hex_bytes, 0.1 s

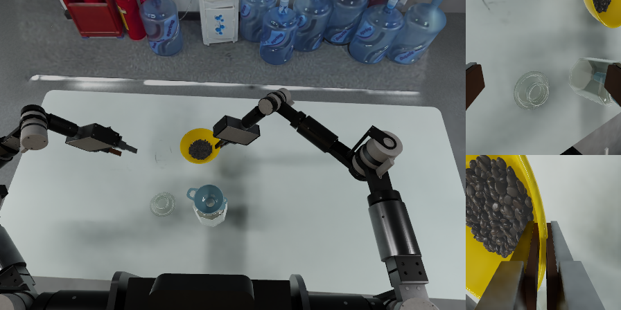R -47 1036 545, -54 84 -4, 84 54 5, 3. L -352 925 465, 56 83 5, 82 -55 -15, 74. Camera 1162, 1 90 44, 100 -1 0

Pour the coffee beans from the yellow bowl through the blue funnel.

7D176F7107F67C87A8FFF800800800800800800000
